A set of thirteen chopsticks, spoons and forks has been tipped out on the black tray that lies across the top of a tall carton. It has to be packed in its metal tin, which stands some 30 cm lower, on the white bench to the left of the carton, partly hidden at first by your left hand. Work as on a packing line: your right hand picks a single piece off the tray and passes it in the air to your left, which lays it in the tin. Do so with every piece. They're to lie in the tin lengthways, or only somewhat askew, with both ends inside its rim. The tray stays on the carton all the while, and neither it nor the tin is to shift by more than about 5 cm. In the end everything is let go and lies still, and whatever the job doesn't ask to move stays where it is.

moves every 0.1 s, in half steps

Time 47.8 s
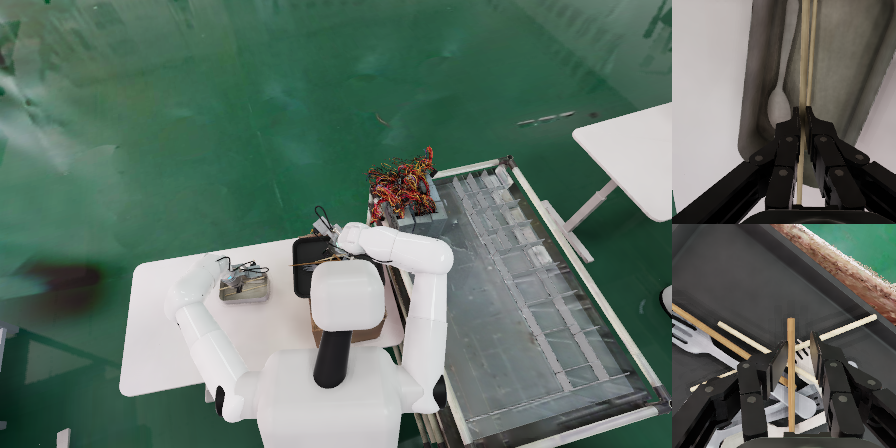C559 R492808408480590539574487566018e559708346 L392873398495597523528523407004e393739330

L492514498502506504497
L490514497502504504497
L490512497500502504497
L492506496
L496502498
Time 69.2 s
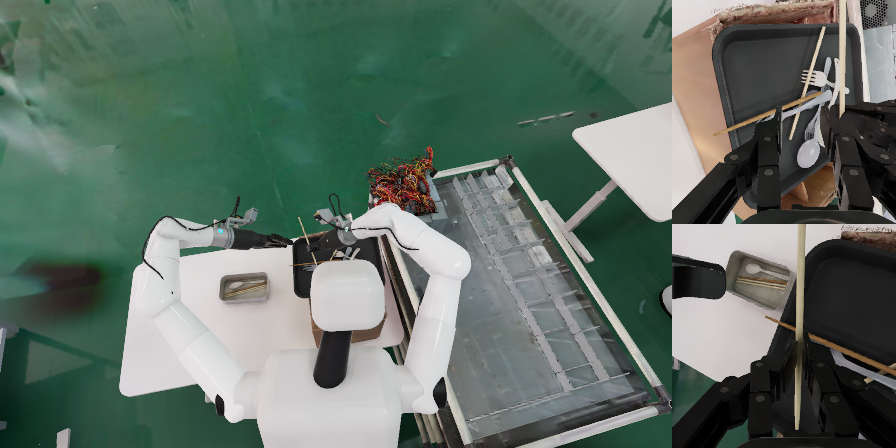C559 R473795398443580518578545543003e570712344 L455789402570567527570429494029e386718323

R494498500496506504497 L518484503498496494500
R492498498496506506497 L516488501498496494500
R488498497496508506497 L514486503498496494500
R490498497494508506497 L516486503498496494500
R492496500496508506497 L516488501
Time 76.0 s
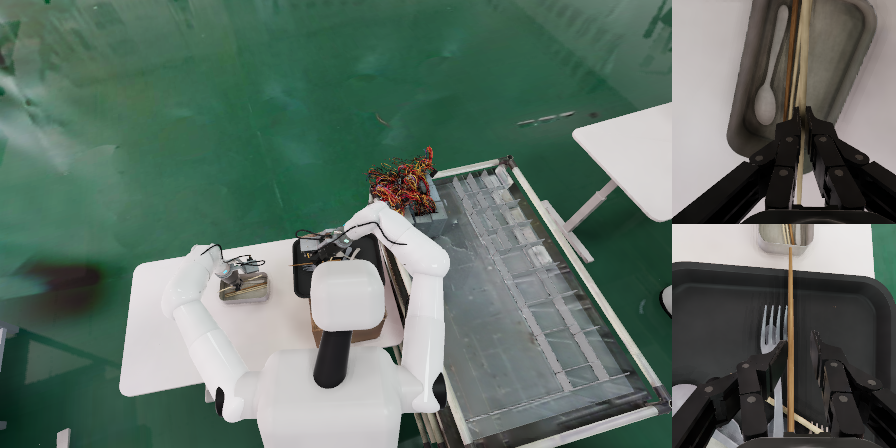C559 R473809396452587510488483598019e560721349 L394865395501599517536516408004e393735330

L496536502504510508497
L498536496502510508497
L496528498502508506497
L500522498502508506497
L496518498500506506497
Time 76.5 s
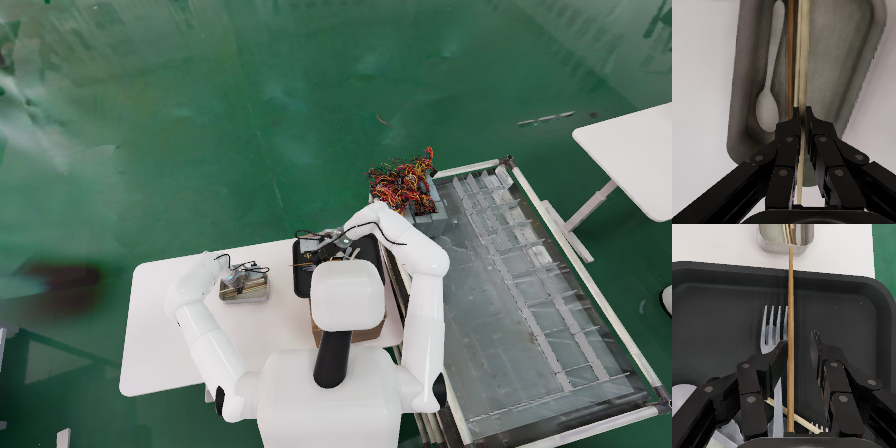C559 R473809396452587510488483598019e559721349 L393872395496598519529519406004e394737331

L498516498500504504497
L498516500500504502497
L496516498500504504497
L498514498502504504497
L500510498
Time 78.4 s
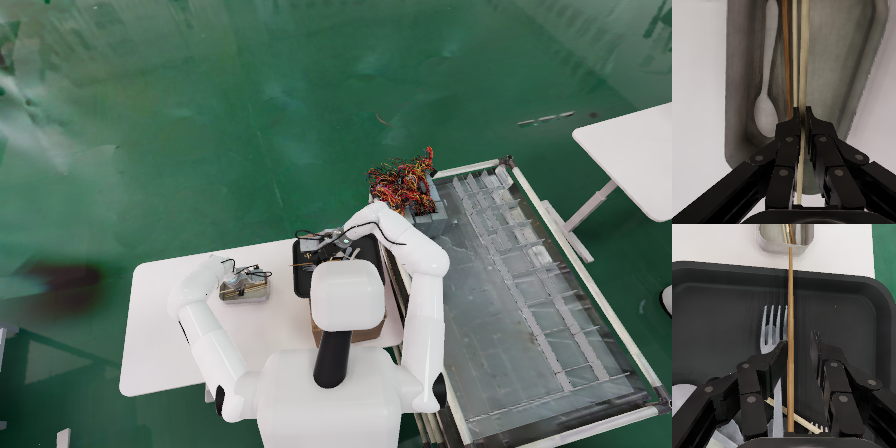C559 R473809396452587510488483598019e559721349 L393876395494598520525521405004e395740331

hold
R498518502 L498520500
R496538502 L498540500
R494546500 L506550496
R490542497 L510548501
R486534499 L510542501
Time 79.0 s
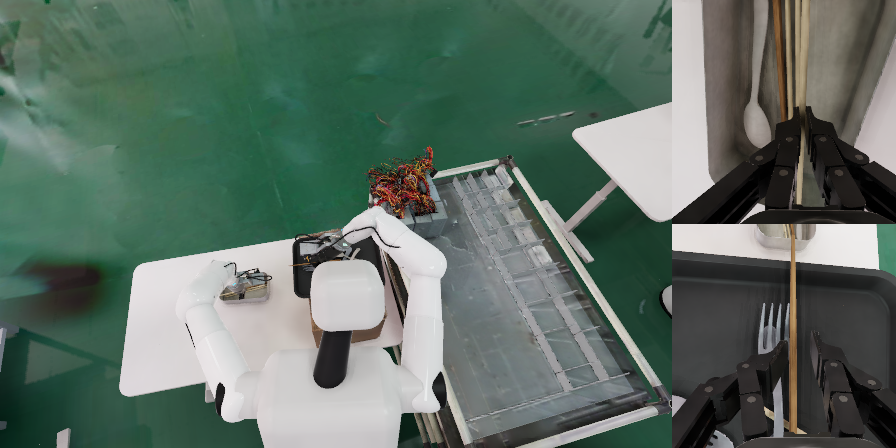C559 R472817397452587510488483598019e559726349 L392885395493598520524521405004e398748332

R486528499 L510538501
R488520501 L508530502
R490516499 L508526500
R494512500 L508520500
R496508500 L510516501
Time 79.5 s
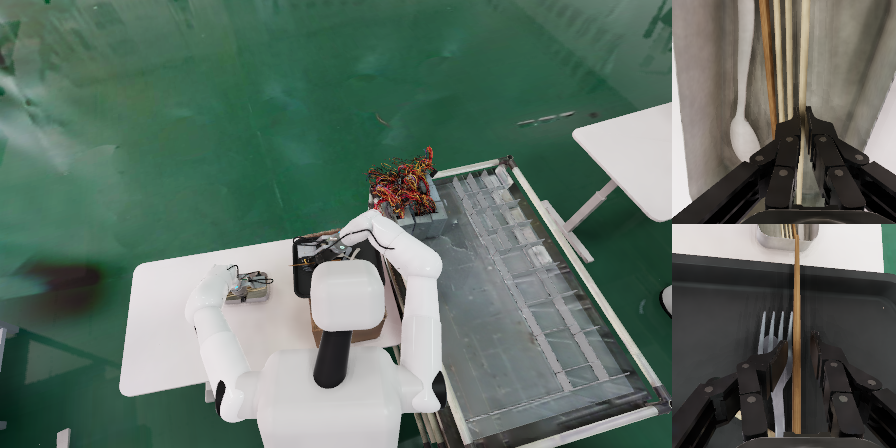C559 R470821397452587510488483598019e557728350 L392892394493598520525521405004e401754332

R498504500500500500482 L508508502500498498515
R498502498500500500482 L508504502500498498515
R498502498500500502490 L508500500500500498512
L508502498
L506500500
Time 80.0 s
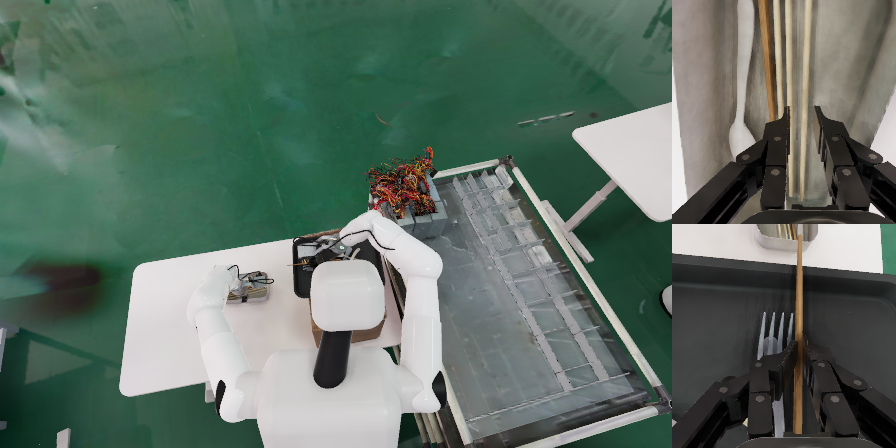C559 R469821397452587510488482598004e557728350 L393893395494598520525521405017e402755332

hold
L506500498
R504488498 L506476498
R508474496 L504450500
R508462498498504500497 L504430506498492494500
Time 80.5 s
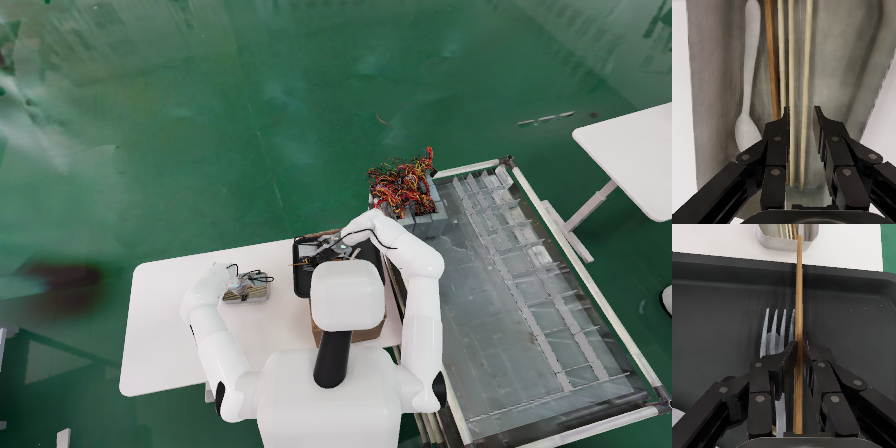C559 R471818397452587510489483598004e558727349 L393886394495598520526520406017e399749332

R506460500496506502497 L508428502495482488500
R504466500498506504497 L510438501495482488500
R504474504494514506497 L514438501495480488500
R502478504488520507497 L520434497495476484500
R500480504488520507496 L520436503497478484500
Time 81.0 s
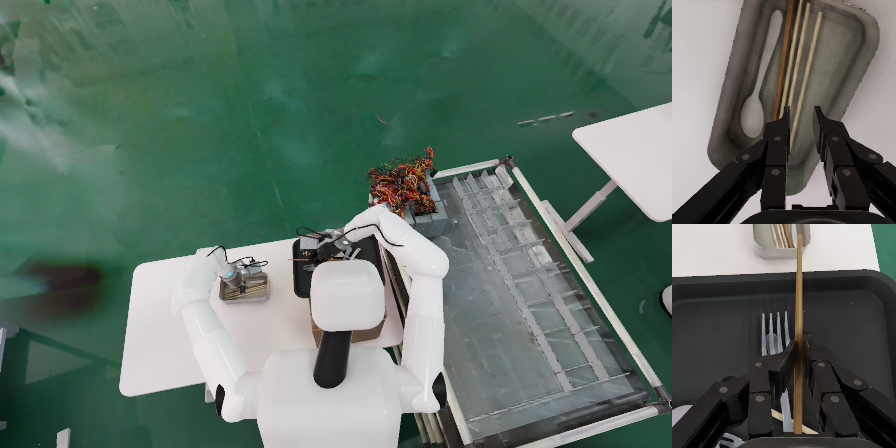C559 R472812397449586509501490599004e560724349 L396870394503599515545512411017e396740332

R500482504490520507497 L518438501497478486514
R500480506488522507497 L526434499497476484514
R500480506490520507496 L526438503497480484509
R498480508490520507497 L526440499497478484500
R498480508488522507497 L532436500497476484500
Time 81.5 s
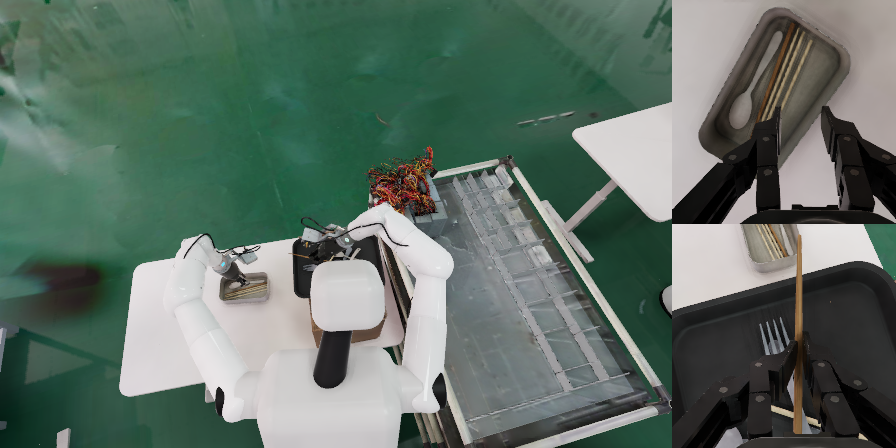C559 R472809397446584510520502598004e563723348 L401854394513598513563502423030e394733331

R498480508490520507497 L530442502499480486500
R495480510490520507497 L530442500497480484500
R495478510485522509496 L534438498495476482500e490482491
R495480510490518507497 L530444502497478484500
R498482508490520507497 L532448500497482484500
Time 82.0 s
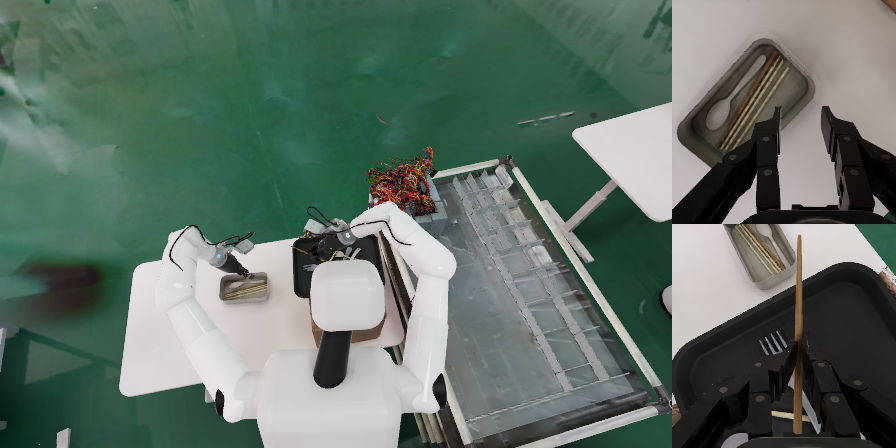C559 R471805399442581511538515591004e564723348 L408840394524596514577490437030e391727329

R496480508488522507497 L536442498495478482500
R497484510490518505497 L536448502497480484500
R495484510488520507497 L536450500497480484500
R495482510485524509497 L542444496495478480500
R497484510490518507497 L538452502497484484500
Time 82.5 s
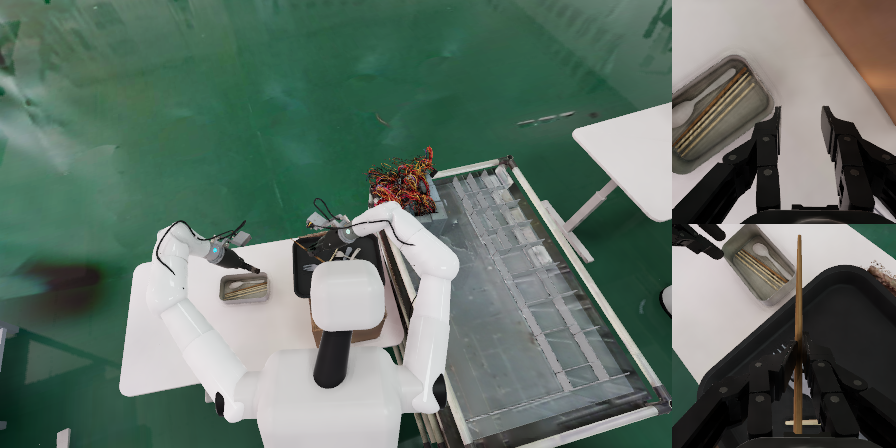C559 R470802401440579512553528580004e566722347 L417827394536592516585475453030e389723327

R495484510490518505496 L538454500495482484500
R493482512486524507497 L546446499493478480500
R493484512492518508496 L540454500495484482500
R495486510490518507496 L540458498493484482500
R495484512486524507496 L548452497491480479500
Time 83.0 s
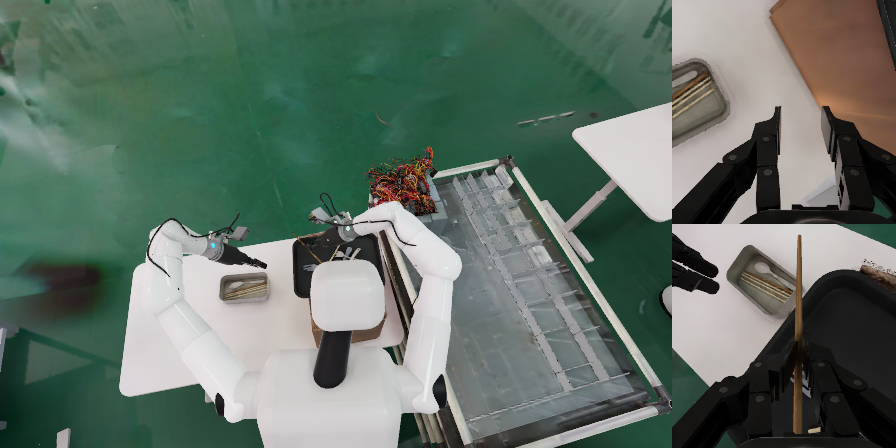C559 R469799403437577515565540565004e567721347 L427816393547587518587459471030e387720325

R495486510490518505496 L542458500495486484500
R493484510490518507496 L542458498493486482500
R493484512485524509496 L550452497489480477500
R495484510492518506497 L542460500493486482500
R493484510490518505496 L542460500493488482500
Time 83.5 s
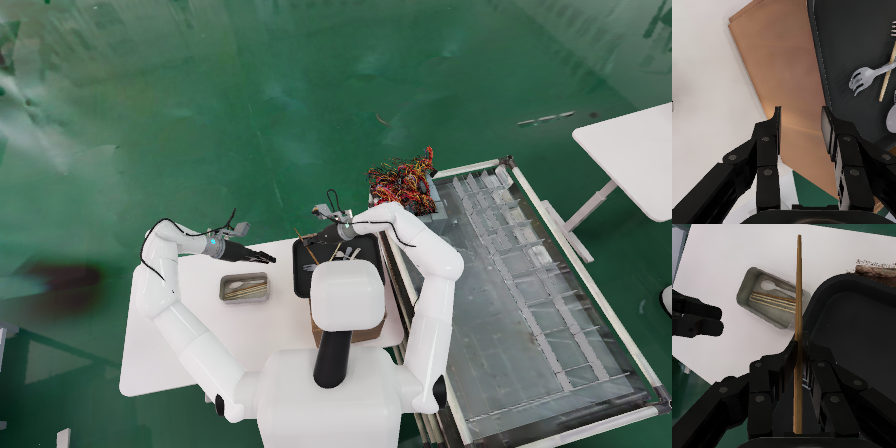C559 R467796405436575518572551547004e568720347 L437806393558579519582444487030e386719323

R495484514486522507496 L552454497487482477500
R493486512490518507496 L544462496491488481500
R491486510492518508496 L544462498491488483500
R493486512488522507496 L554454497485484479500
R497488514490518505497 L548458501491488481500
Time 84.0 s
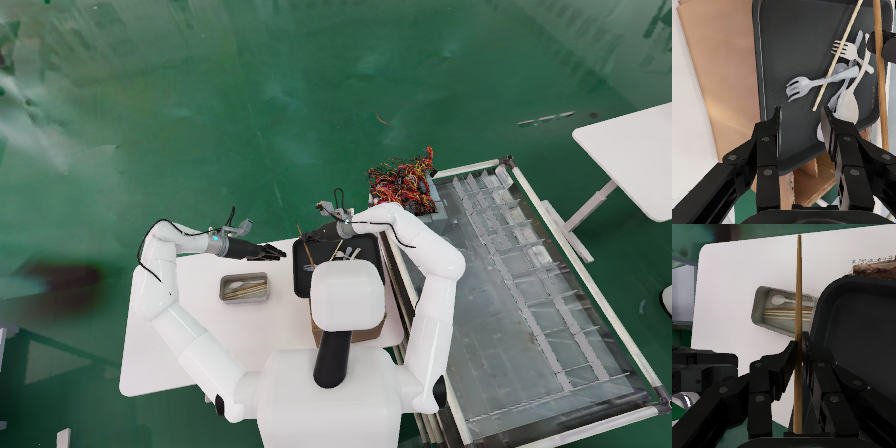C559 R466793407435573522576560526004e569719346 L449796393568571520571430505030e384719322

R498492508496508502496 L544464498493488484500e489488483
R496494502 L544464498491486483500e485488481
R496494500 L542464500491488485500
R498496500 L532474500495492490500
L526478499497492490500
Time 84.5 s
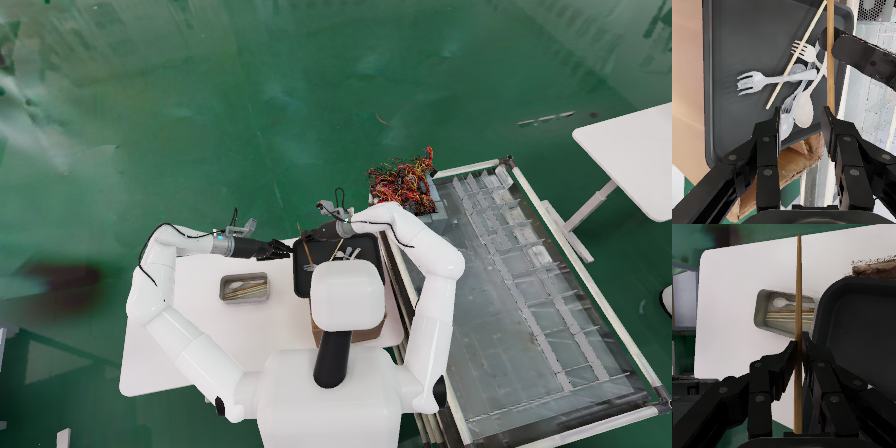C559 R466793408435573522576561524004e568718346 L458789392573564523562423518030e382717318

R500496502 L522480499496494492500
R500496502 L518482501496494494500
L518484501498496494500
L514488499498496496500
L514488499498496496500
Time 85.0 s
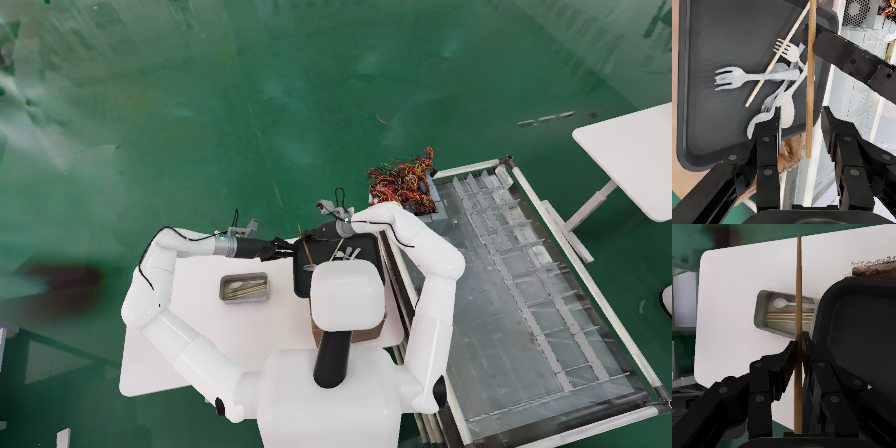C559 R466792408435573522576561524004e568718346 L462787392575561524557421523030e380717316

L514486499498496496500
L512488499498496496500
L510492501
L504496500
L504498498
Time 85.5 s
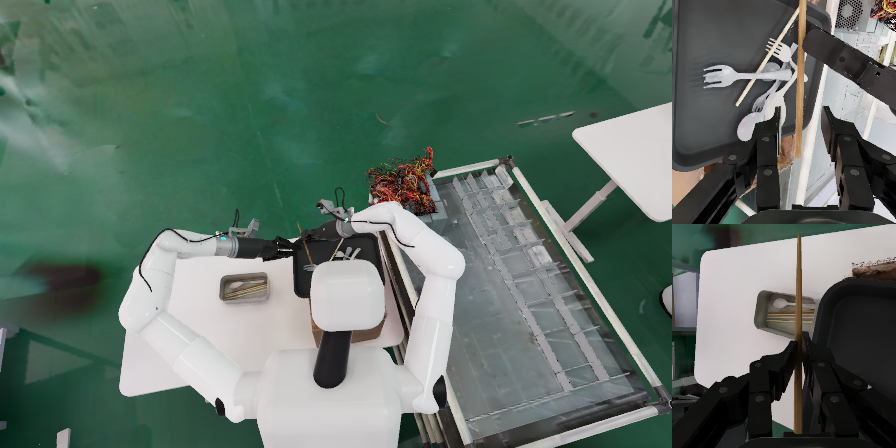C559 R466792408435573522576561524004e568718346 L464785393576560526555420524030e379717315

L504498498
hold
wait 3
L518512503
L534526508498502498500
L538530506
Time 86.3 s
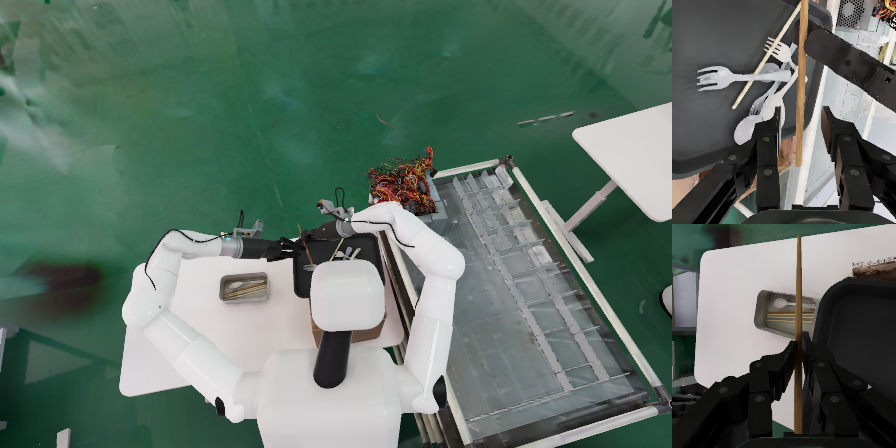C559 R466792408435573522576561524004e568718346 L468788393576560525554420525030e380718316

L536524508
L528516508
L520512505
L512506503500502500470
L508500498500502500470
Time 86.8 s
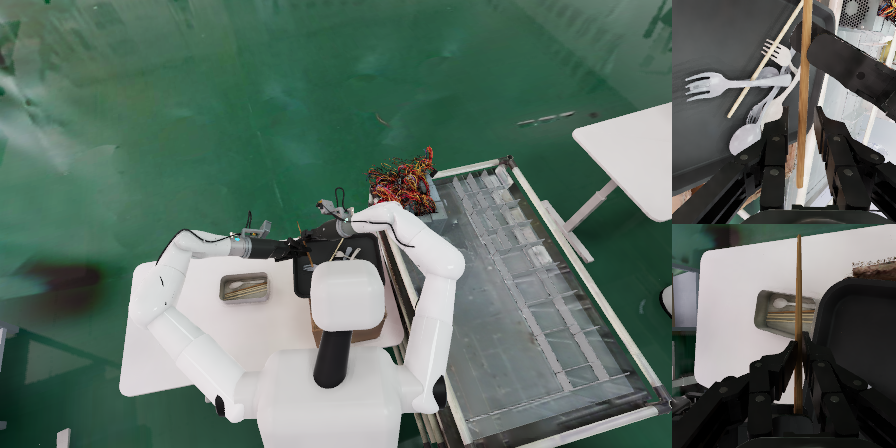C559 R466792408435573522576561524004e568718346 L472792395577560524555420525012e382720319

L502498498500500500482
hold
hold
hold
R500500502500500500516
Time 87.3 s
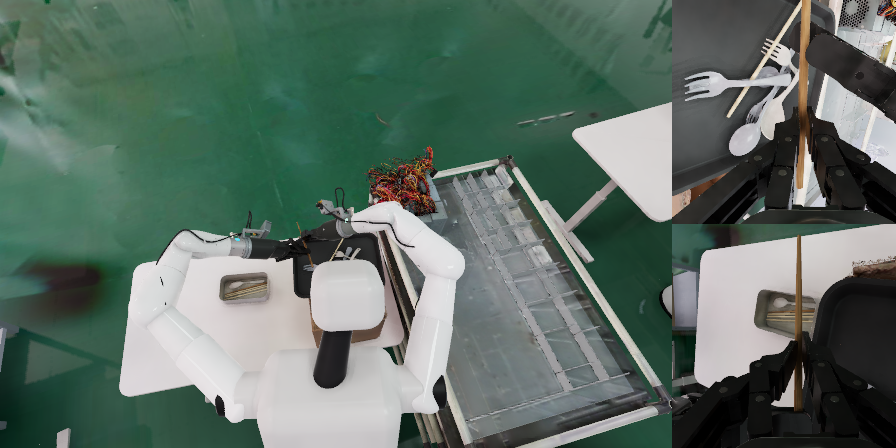C559 R466792408435573522576561524005e568718346 L473792395576560524555420525005e382720319

R500500500500500500516
R514490495502498498513 L490502499
R527482487504494498500 L478502501
R533490490508484492500 L456508502506506506496
R531506488513474487500 L444510501509512513496
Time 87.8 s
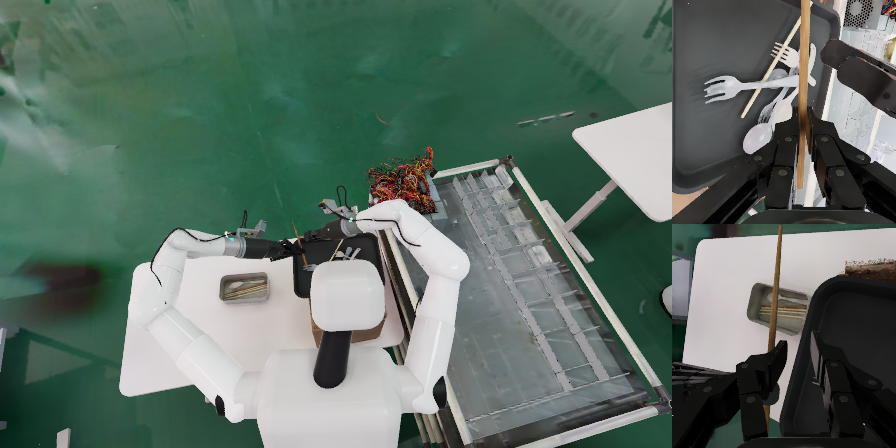C559 R471790406436574521576555534019e570716345 L466792395575561524558421521005e382720319

R523510487513474487500 L434512500509514517496
R517510487511476489500 L432510500511516521496
R513510491509482490500 L444508501511512517496
R511510491509482490509 L444510499511512519496
R515512491513478487509 L432514498513514523496
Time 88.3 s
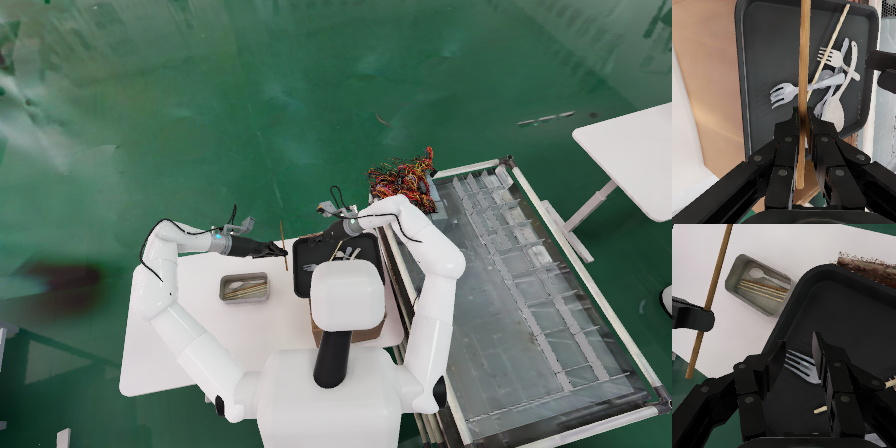C559 R475793404440579516572543555024e567716346 L450795395567571522572431505005e385717322

R514512493511482489506 L440508501513512519496
R514514493509480488500 L442512501511512519496
R520516493511478487500 L432516500513514523496
R512512493509482490500 L444514501511512521496
R515512491509480490500 L444516501511512521496
